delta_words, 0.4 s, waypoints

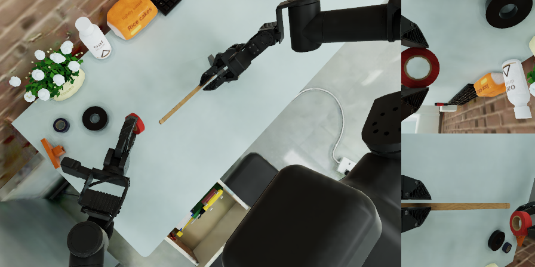R 11 925 313, -66 67 -34, -65 -28 70, 12. L -195 880 173, 19 45 87, 19 -89 42, 62. Camera 998, 0 99 17, 100 0 0

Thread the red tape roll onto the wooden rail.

R left 32 up 7 away 2 cw 2 tipleft 4 close 12 L right 3 up 4 near 8 tipaway 4 tipright 5 close 41
